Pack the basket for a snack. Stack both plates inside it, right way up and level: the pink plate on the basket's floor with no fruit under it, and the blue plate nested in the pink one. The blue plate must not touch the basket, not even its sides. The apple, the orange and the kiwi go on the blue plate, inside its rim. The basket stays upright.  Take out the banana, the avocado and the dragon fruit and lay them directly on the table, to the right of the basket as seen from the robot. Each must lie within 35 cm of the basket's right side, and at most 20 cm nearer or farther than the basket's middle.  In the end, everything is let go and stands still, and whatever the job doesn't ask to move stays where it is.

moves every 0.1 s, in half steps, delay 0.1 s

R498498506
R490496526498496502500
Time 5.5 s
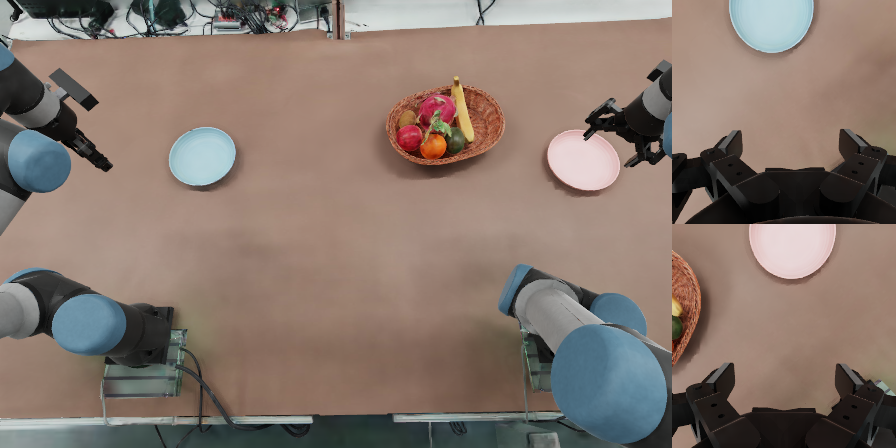C568 R632682359500600504574503432085 L367680360500600503576502435085

R479492554494490506500
R461492589492484508500
R438496625488476512500
R414506659484470514500
R383524684480466514500
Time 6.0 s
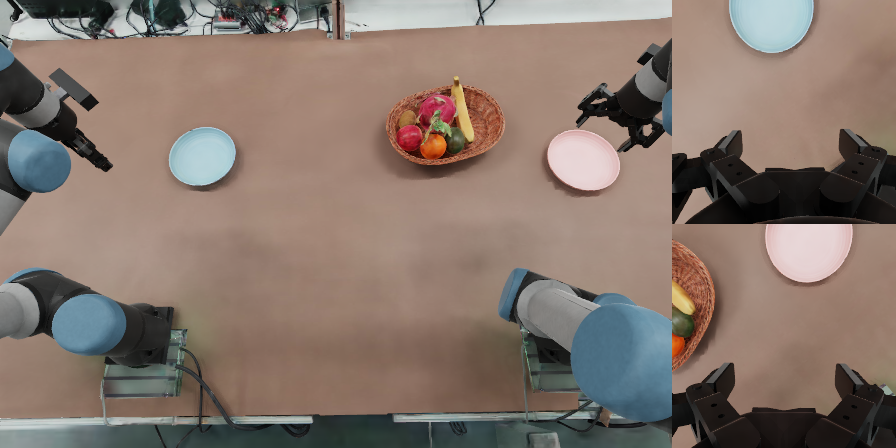C568 R627681371496600500578503438085 L367680360500600503576502435085

R351546702476462514500
R374544658480472512500
R350566658480470510500
R326588653478470510500
R356576618482476508500
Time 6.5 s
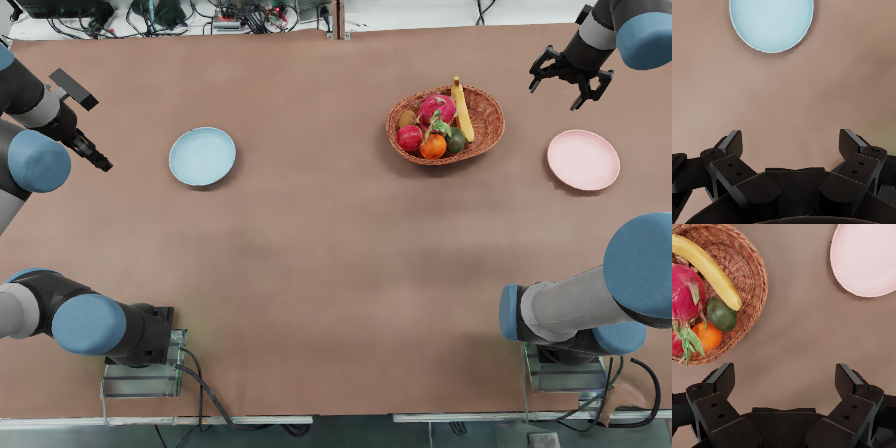C568 R608687398491599489588503452085 L367680360500600503576502435085

R332596617480474508500
R314612607480472506500
R298630599478472506500
R339606572484478504500
R345606558484480502500
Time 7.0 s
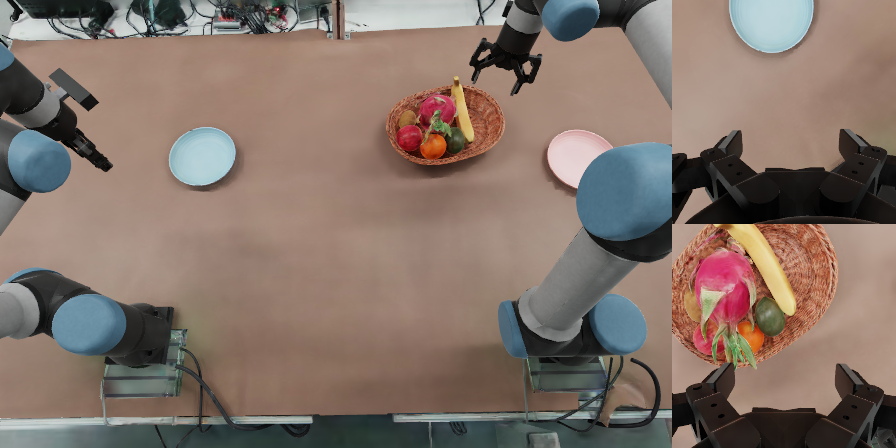C568 R582702416490597478593502465085 L367680360500600503576502435085

R365596540486484502500
R392580528488486500500
R422558517492490500500
R452538507494494500500
R474522502
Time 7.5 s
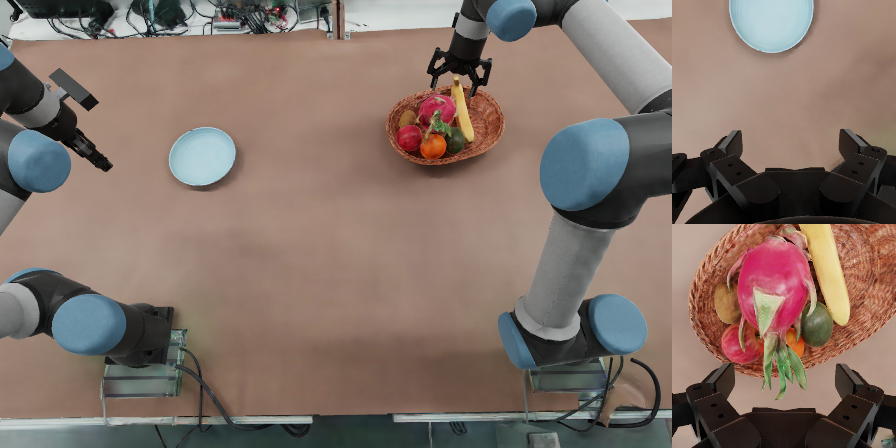C568 R566713421491596472596501471085 L367680360500600503576502435085

R486512500
R492508498
R496506498
R496504496
R498502498
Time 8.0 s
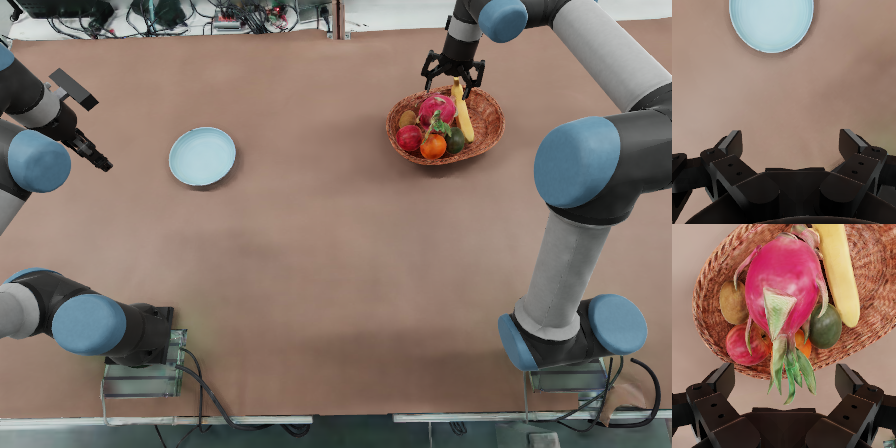C568 R564715421491595471596500472085 L367680360500600503576502435085

hold
hold
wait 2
R500510496500500500475
R498522492500500500475
R498534488500500500475
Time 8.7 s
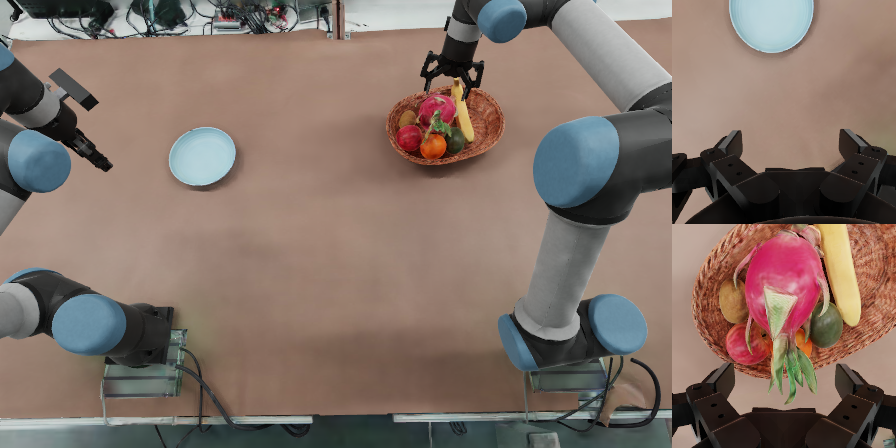C568 R563716421491595470596500472085 L367680360500600503576502435085

R496542486
R496540486500500500487
R496540486
R496542486
R496542486
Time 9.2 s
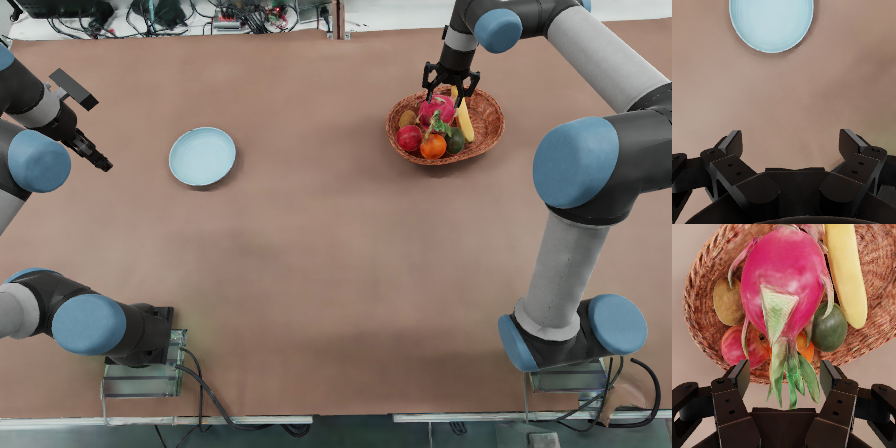C568 R563721419491595470596500472060 L367680360500600503576502435085

R496542486
R496540486
R496538488
R496536488
R496534488
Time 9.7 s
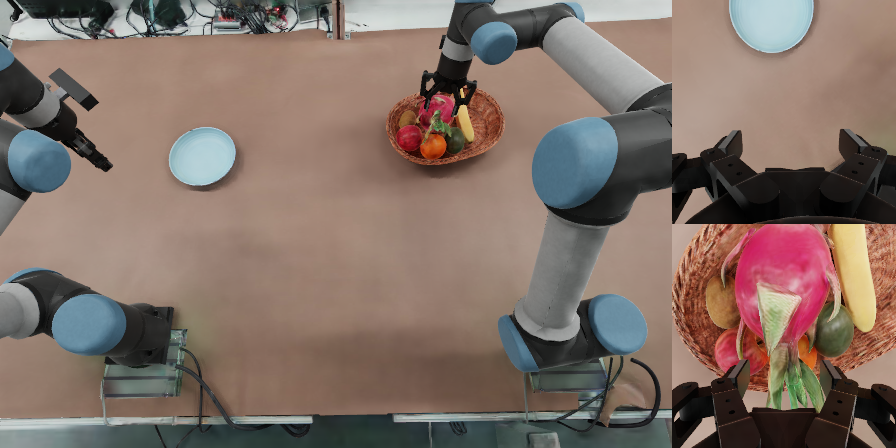C568 R562726417491595471596500472060 L367680360500600503576502435085

R498526490
R498524492
R498522492
R498522492
R498520492
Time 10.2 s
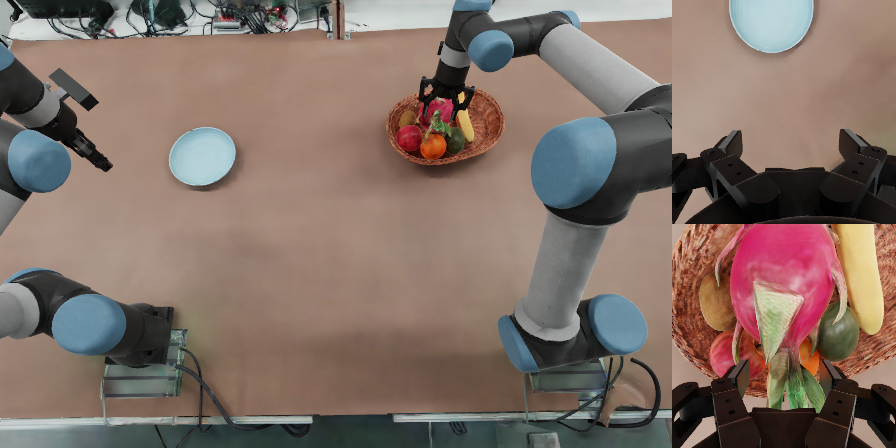C568 R562730416491595471596500472060 L367680360500600503576502435085

R498520494
R500518494
R500518494
R500516494
R500514494
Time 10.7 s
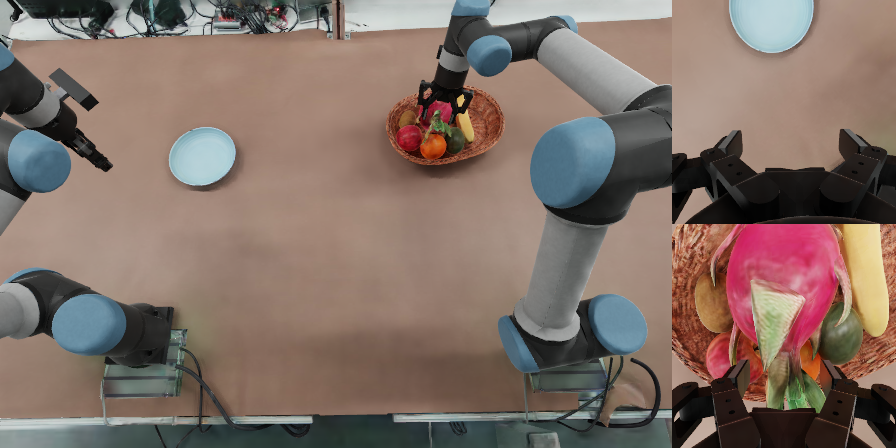C568 R562733415491595471596500472060 L367680360500600503576502435085

R498514494
R498512496
R498512496
R500512496
R500512496
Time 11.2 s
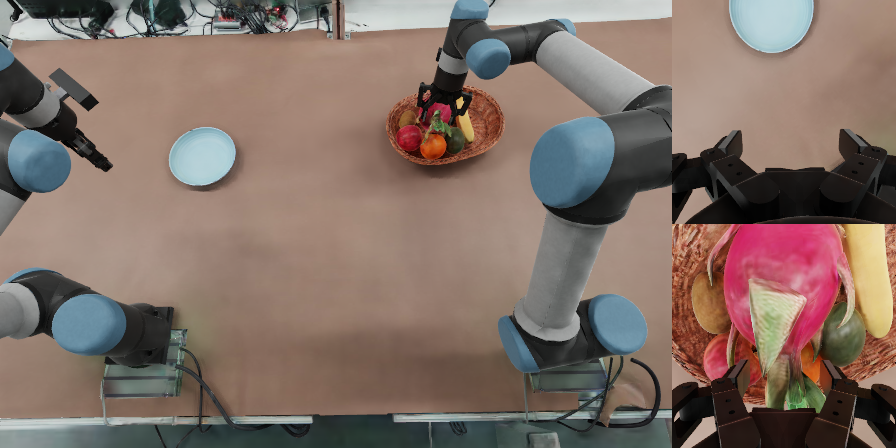C568 R562734415491595471596500472060 L367680360500600503576502435085

R500512496
R500512496
R500512496
R500512494
R500512494
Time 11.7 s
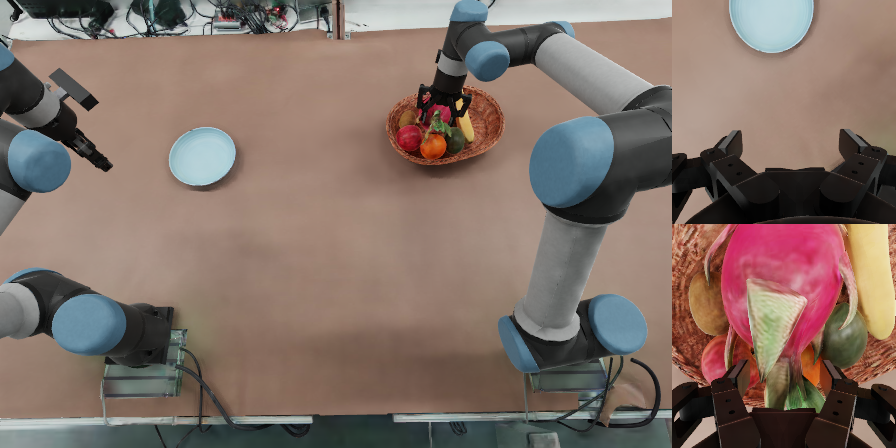C568 R562735415491595471596500472060 L367680360500600503576502435085

R500510496
R500508496
R500506498
R500504498
R500504498
R500504498
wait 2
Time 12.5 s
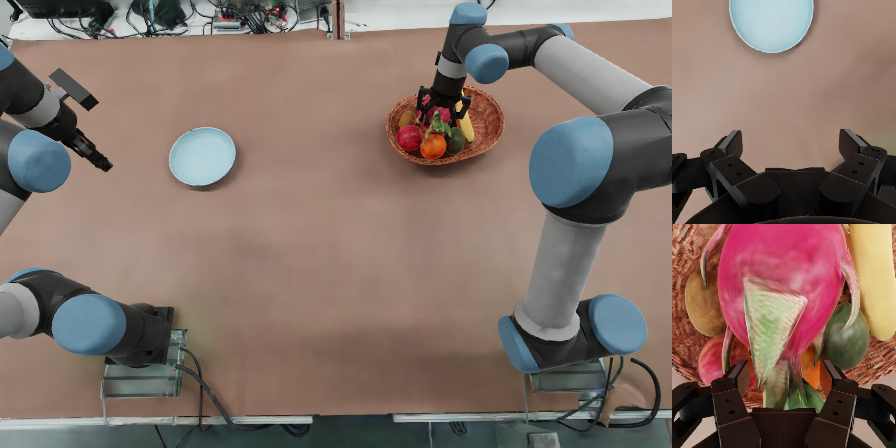C568 R562736414491595470596500472060 L367680360500600503576502435085

hold
hold
hold
R500498500500500500460
R500498500500500500460
R500498500500500500460
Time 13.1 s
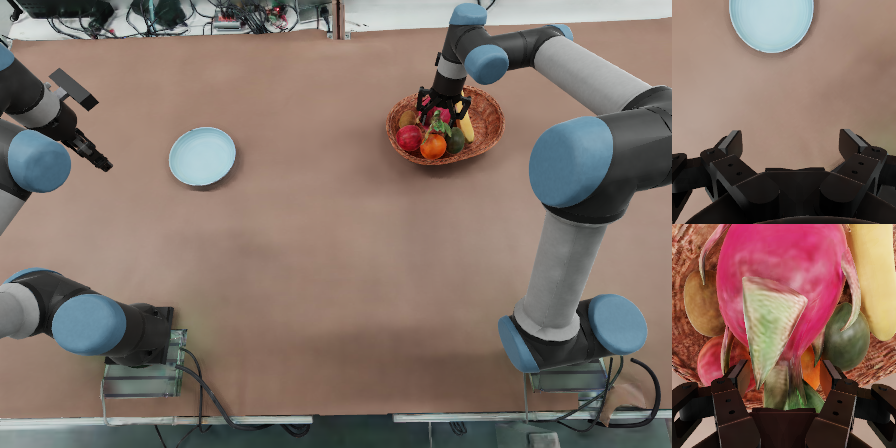C568 R562737414491595470596500472060 L367680360500600503576502435085

hold
R500498500500500500460
R500498500500500500464
R500498500500500500464
R500498500500500500464
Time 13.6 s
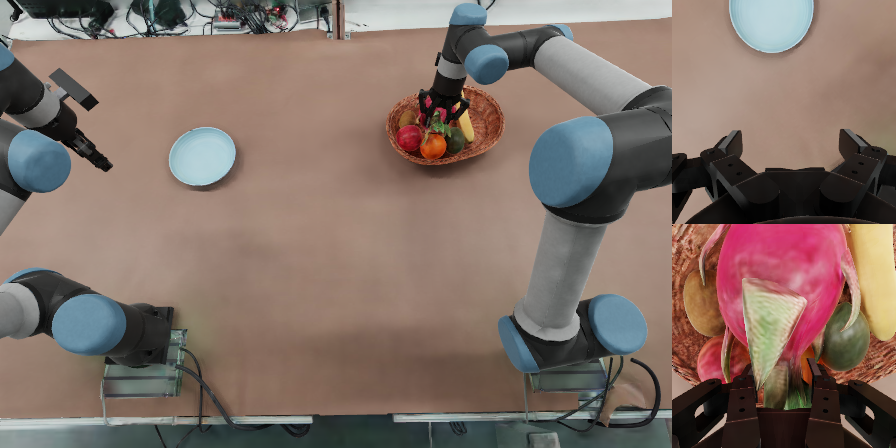C568 R562737414491595470596500472035 L367680360500600503576502435085

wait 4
R500486502
R500476502
R500464502
R500456500
R500450500
R500448500
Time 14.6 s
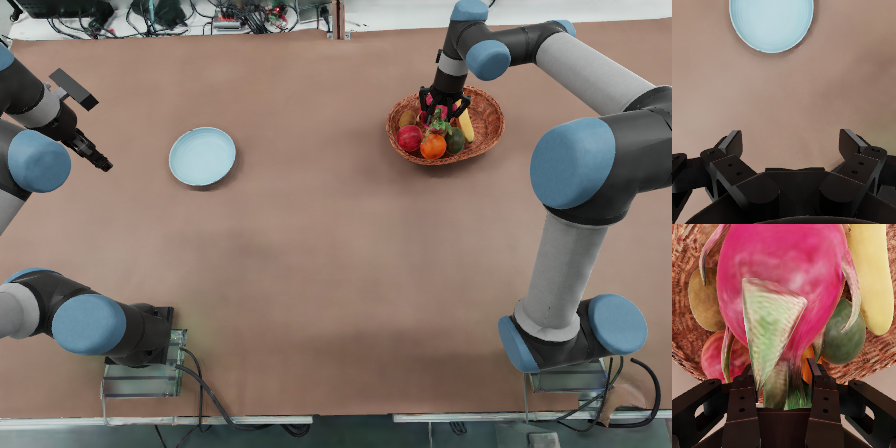C568 R562733414491595470596500472035 L367680360500600503576502435085

R500458500
R500458502
R500456502
R500452502
R500450500
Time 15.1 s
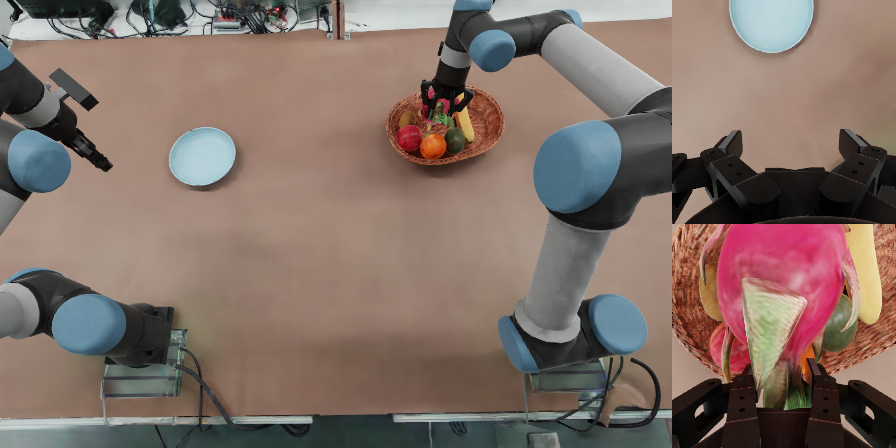C568 R562726414491595470596500472035 L367680360500600503576502435085

R500448500
R500448500
R500446500
R500450500
R500450500
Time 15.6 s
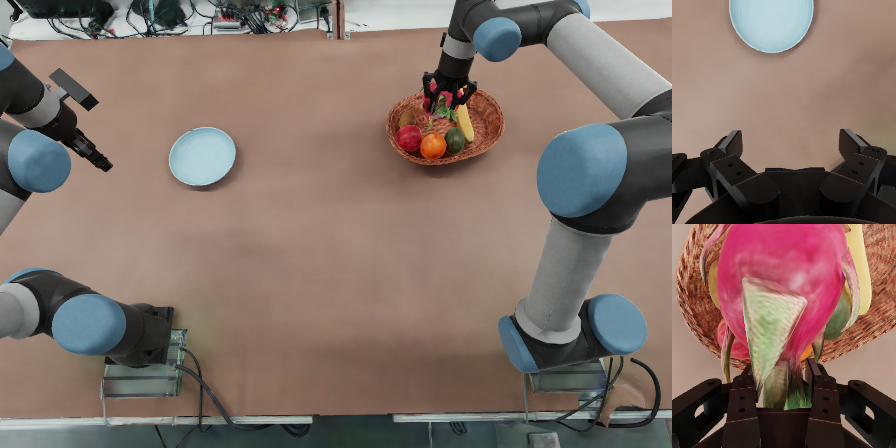C568 R562719414491595470596500472035 L367680360500600503576502435085

R500450502
R500448502
R500448502
R500446500
R500446500
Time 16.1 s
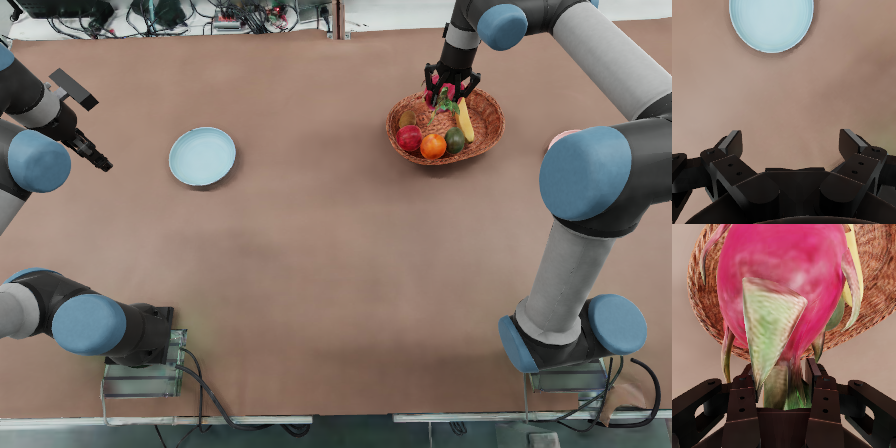C568 R562712414491595470596500472035 L367680360500600503576502435085

R500456500
R500468500
R500480500
R500488500
R500492500
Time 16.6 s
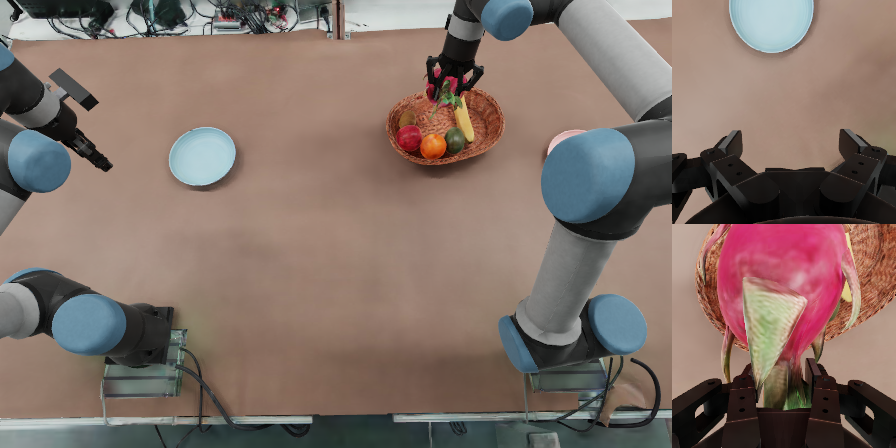C568 R562707414491595470596500472035 L367680360500600503576502435085

R500496500
hold
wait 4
R506504502502498500490
R524508504502494500490
R552514509504486500490
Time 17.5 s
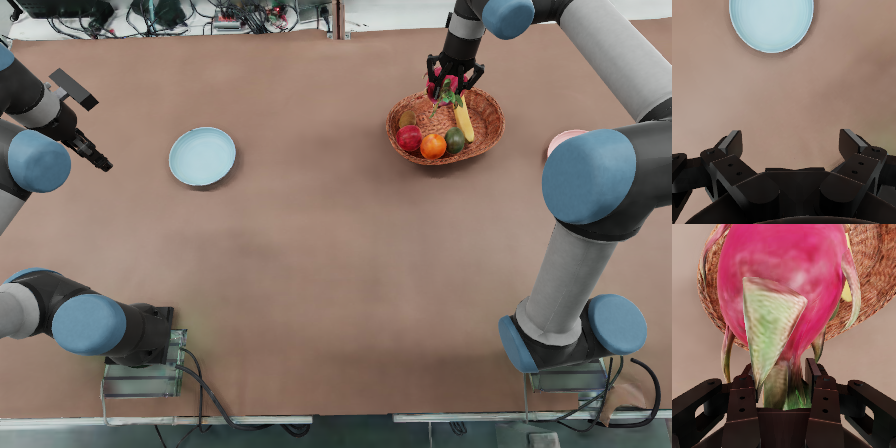C568 R562706414491595471596500472035 L367680360500600503576502435085

R588522513506478500490
R624530518506470500490
R658536518508462500490
R686542515508454500490
R708546507506448498490
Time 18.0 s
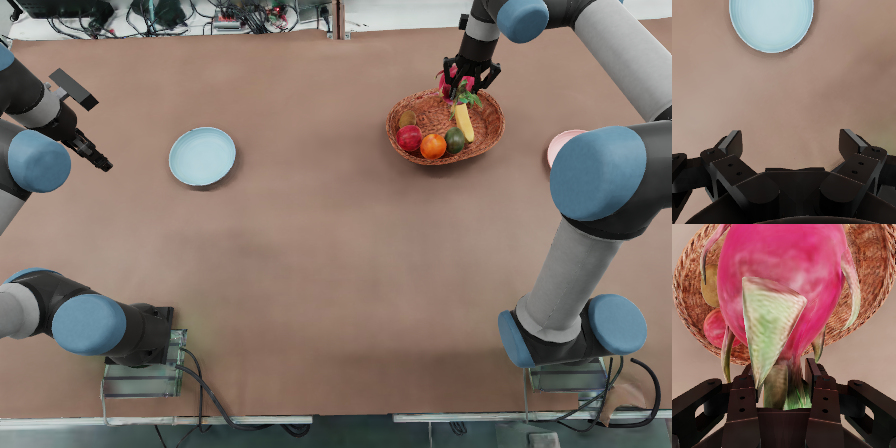C568 R578710417495596473599501486035 L367680360500600503576502435085

R724550497504444498490
R732550486502440496490
R734550474500440496490
R729548461498440496490
R719544451496442496490
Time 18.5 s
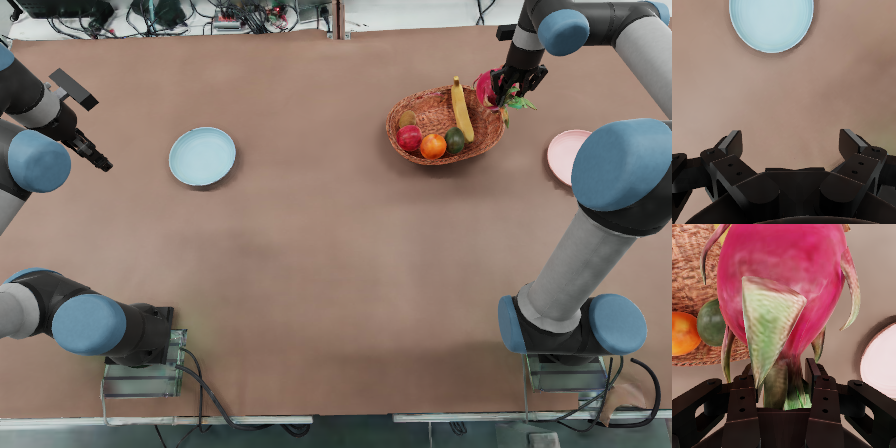C568 R611717416504597475599500517035 L367680360500600503576502435085

R703540445492446498490
R681536443492450498490
R655530444490458498490
R625526450492466498490
R593518461494474498490
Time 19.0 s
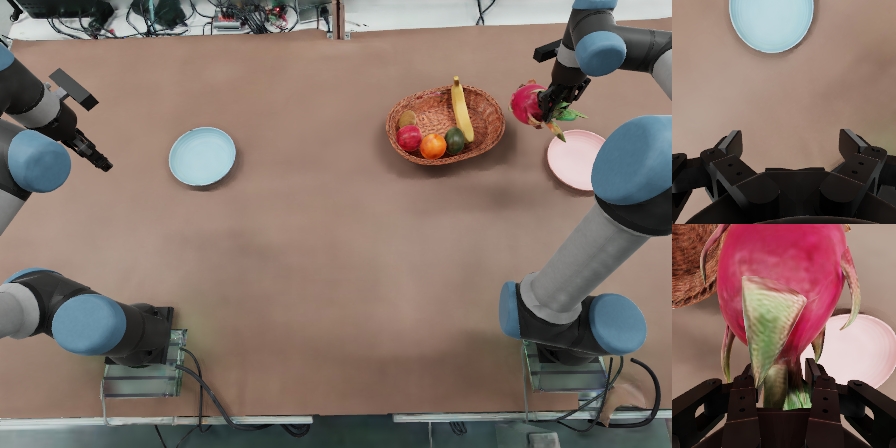C568 R638723408512596474591500542035 L367680360500600503576502435085

R560512473496484498490
R536508483496490500490
R520504490
R512504494
R508502496
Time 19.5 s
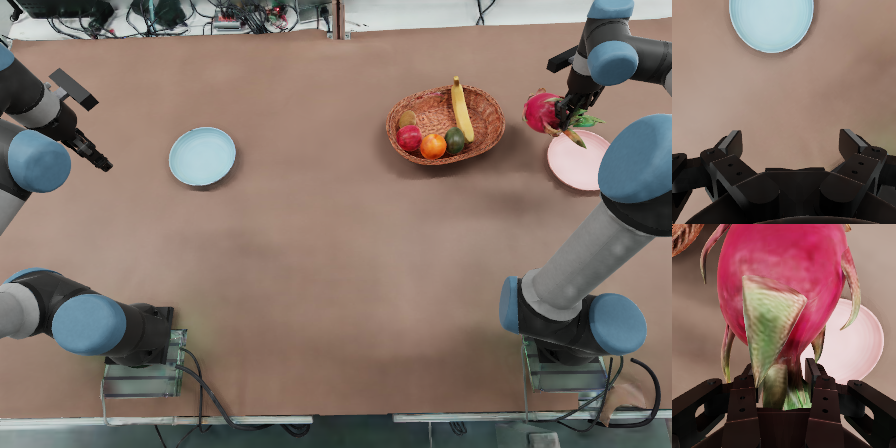C568 R645724405514595473588500548035 L367680360500600503576502435085

R506502496
R504502496
R502502496
hold
hold
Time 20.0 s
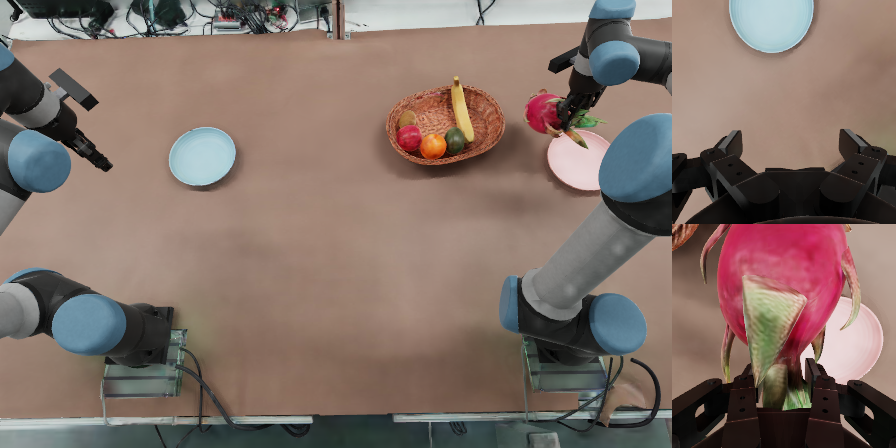C568 R646724405514595473588501548035 L367680360500600503576502435085

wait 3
R500512502
R500524502
R500534502
R500540502
R500542502
R500540502
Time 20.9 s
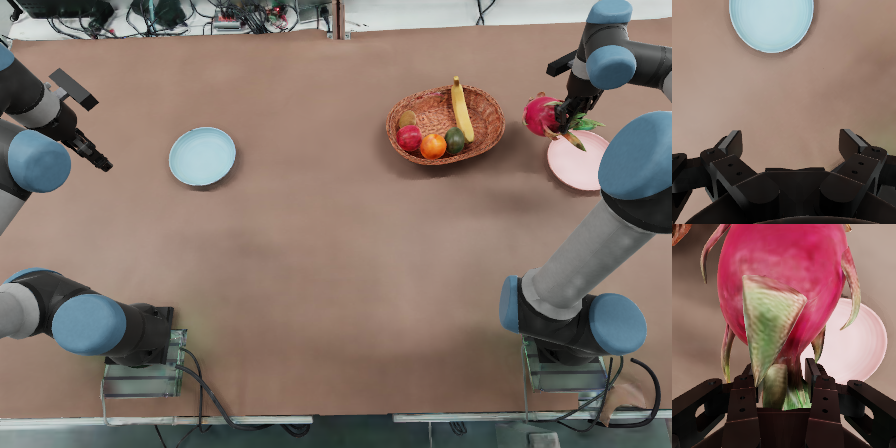C568 R646728405514595473588501548035 L367680360500600503576502435085

R500536502
R500532502
R500530502
R500528502
R498526500
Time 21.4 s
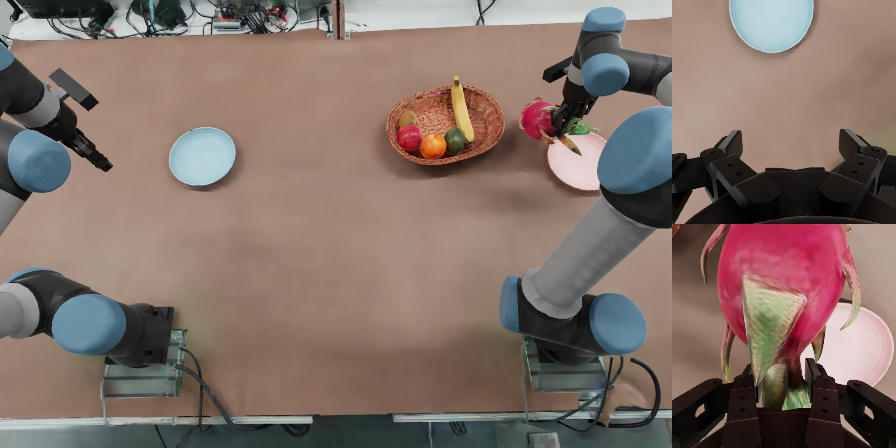C568 R646732405514595473588501548035 L367680360500600503576502435085

R498526500
R500524500
R500522502
R500520502
R500518502
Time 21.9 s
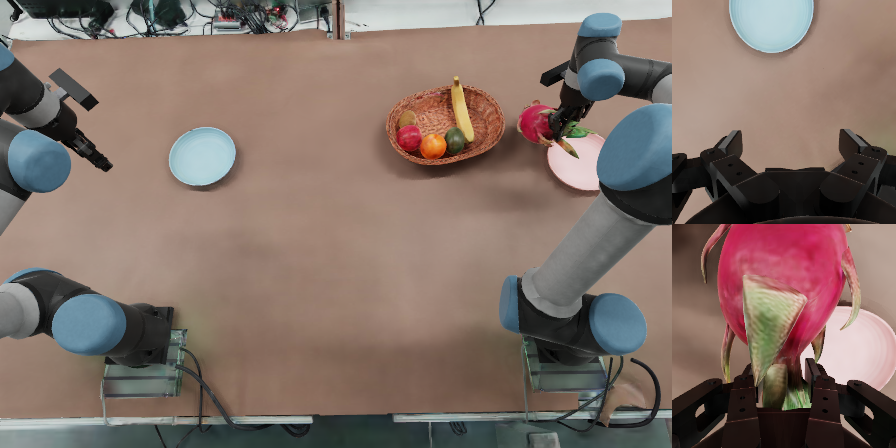C568 R646736404514595473588501548034 L367680360500600503576502435085

R500516502
R500514502
R500514502
R500512502
R500512502
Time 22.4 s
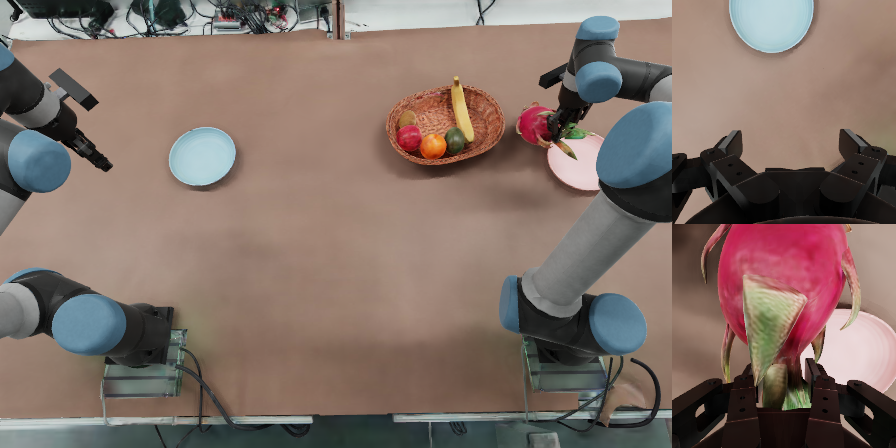C568 R646737405514595473588501548034 L367680360500600503576502435085

R500512502
R500512502
R500512502
R498512500
R498512500
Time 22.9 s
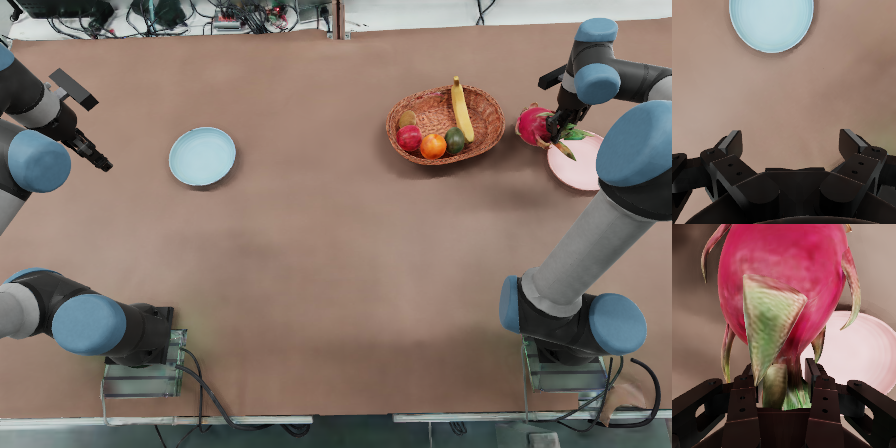C568 R646739405514595473588501548034 L367680360500600503576502435085

R498512500
R500512502
R500510502
R500508502
R500506502
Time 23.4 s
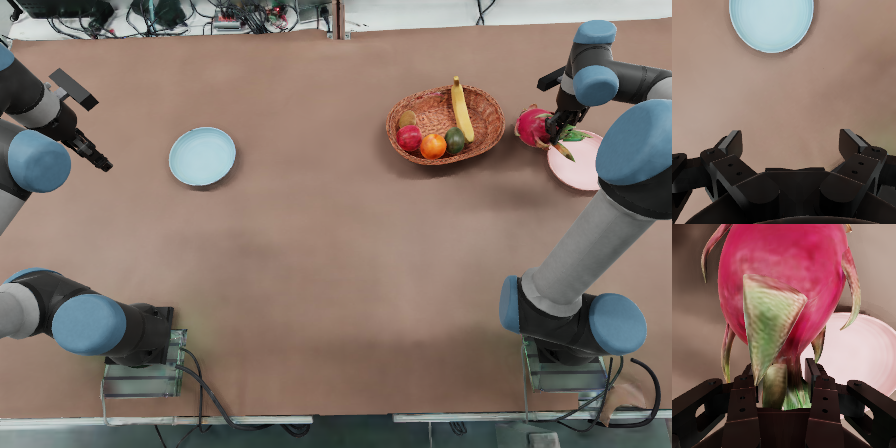C568 R646740405514595473588501548034 L367680360500600503576502435085

R500504502
hold
hold
hold
hold
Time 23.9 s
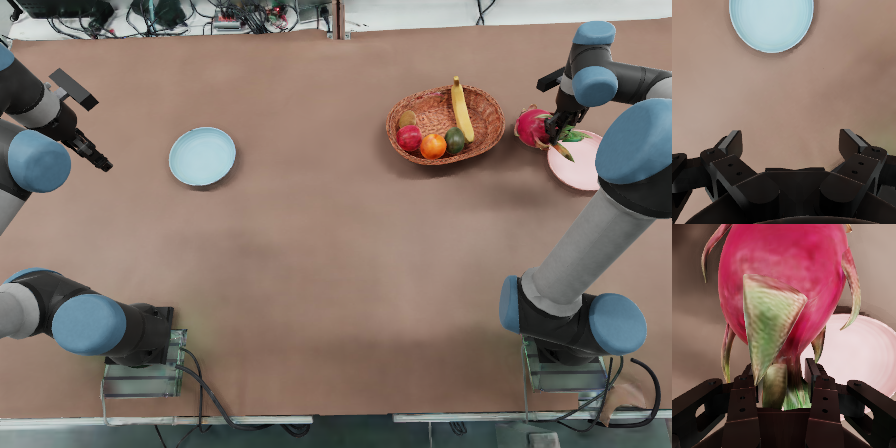C568 R646740405514595473588501548034 L367680360500600503576502435085

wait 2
R498498500500500500526
R498496502500500500526
R496484504500500500526
R496474508500500500526
R494466510500500500523
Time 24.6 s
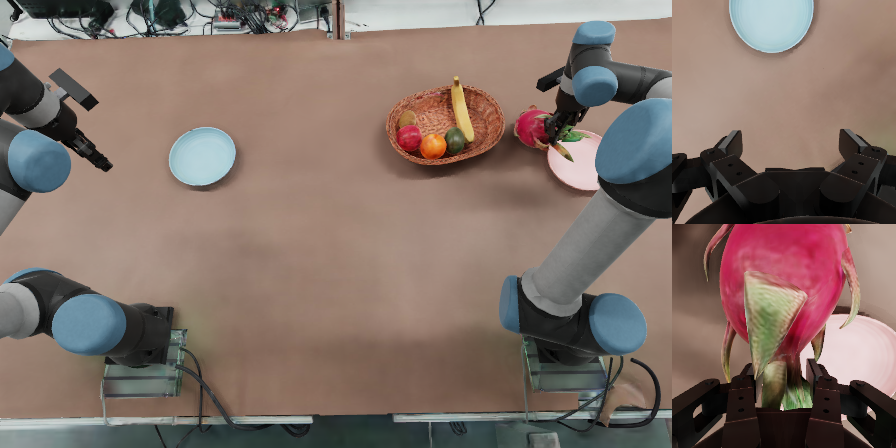C568 R646740405514595472588501548053 L367680360500600503576502435085

R494458512502500500507
R492452514
R492448514
R492448514
R492446514
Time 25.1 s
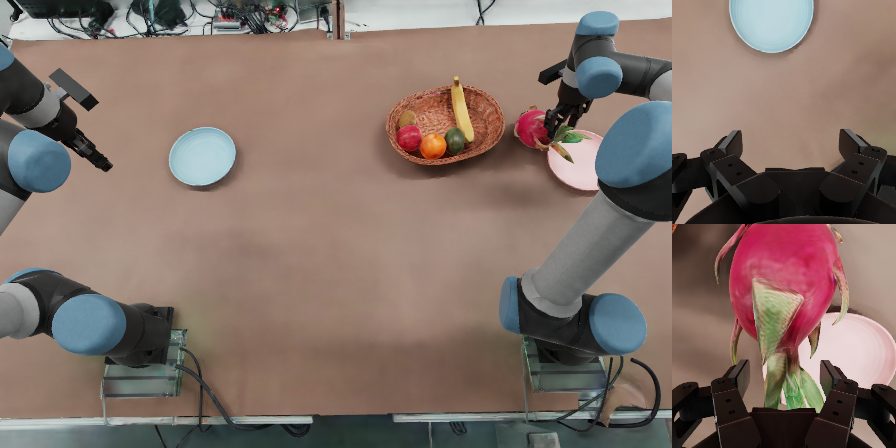C568 R645734407514595473588501548060 L367680360500600503576502435085

R490446514
R490446514
R490448514
R490448514
R492448514
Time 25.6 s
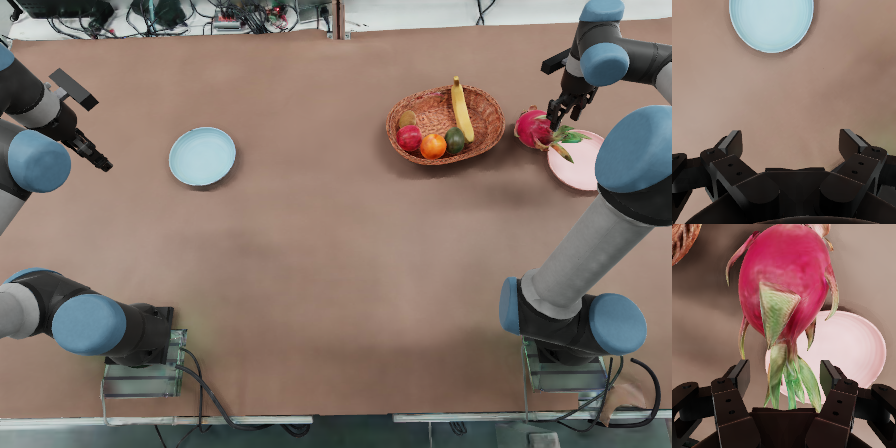C568 R644727409514595473588501548060 L367680360500600503576502435085

R492446514
R492446514
R492446514
R490446514
R492452512
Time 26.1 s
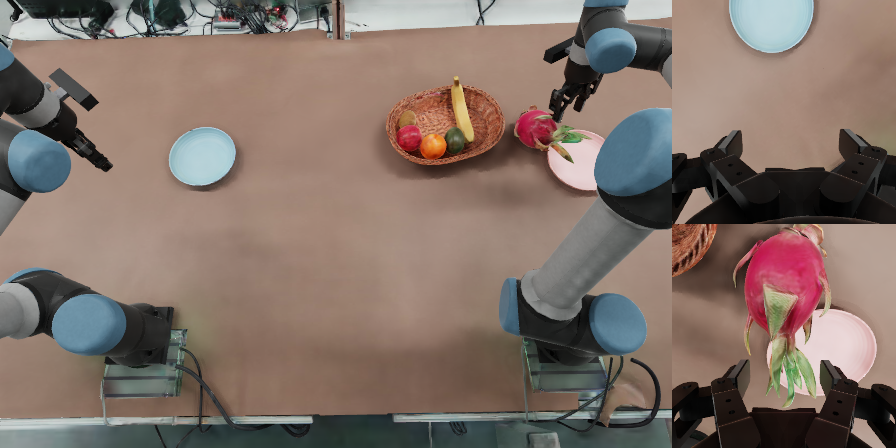C568 R643720411514595473588501548060 L367680360500600503576502435085

R494464508
R496474506
R496482504
R496488502
R498490500
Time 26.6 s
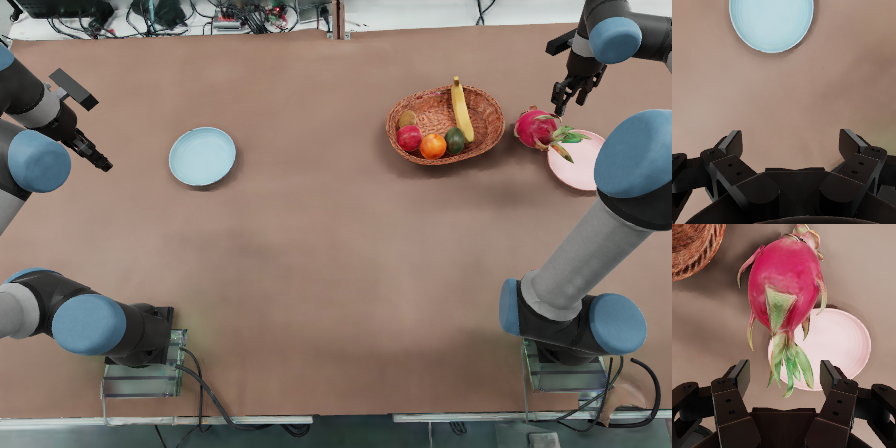C568 R643717412514595473588501548060 L367680360500600503576502435085

R498492500
R498494500
R498496500
hold
hold
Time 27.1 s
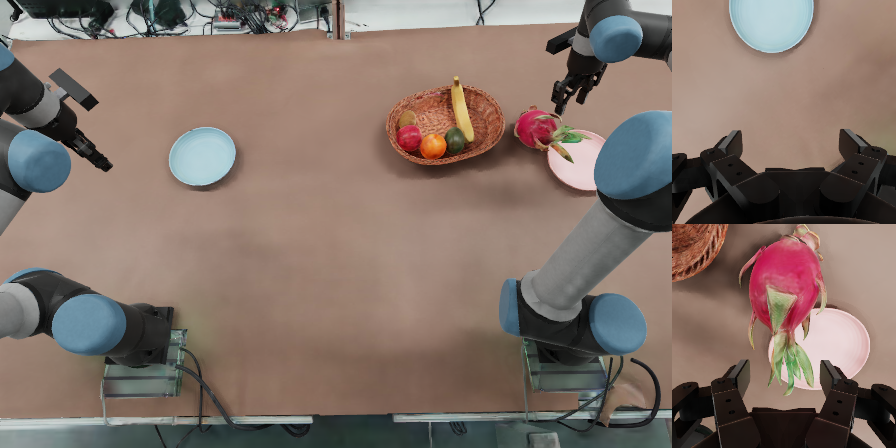C568 R642716412514595473588501548060 L367680360500600503576502435085

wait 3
R490508506502502500500
R460526523508510498500
R415550547516518500500
R363580568526528500500
R313604581534538505500
R273620583538544509500
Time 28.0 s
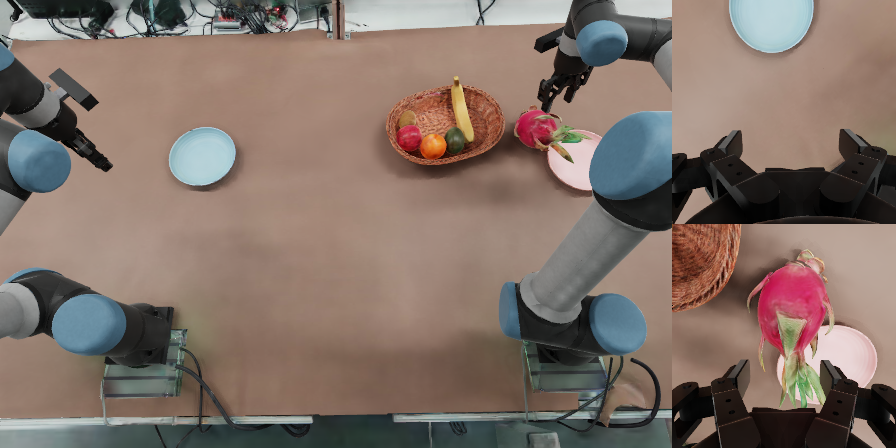C568 R631721418512597480591497541060 L367680360500600503576502435085

R313598561530536508500
R303600551528536512500
R305594537526534514500
R312588527522534516500
R344574516518528514500
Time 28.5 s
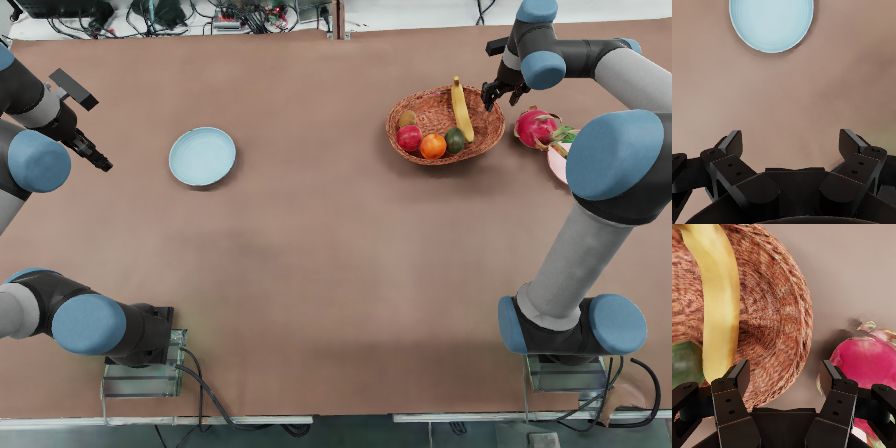C568 R600735428504600496598497521060 L367680360500600503576502435085

R390554506512518510500
R434536501506512506500
R466524499502506504500
R484516498
R494512498
